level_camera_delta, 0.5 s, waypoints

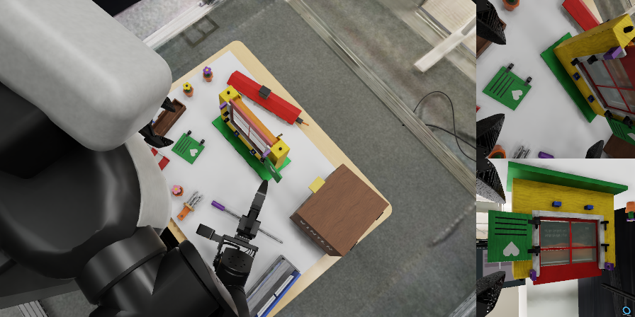R 78 1018 194, 36 1 93, 2 -100 0, 92. L -184 1012 353, 55 83 -3, 0 -4 -100, 92. Camera 1142, 0 97 25, 100 0 0

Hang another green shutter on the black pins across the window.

R498500499500500500501 L508551475496430515499
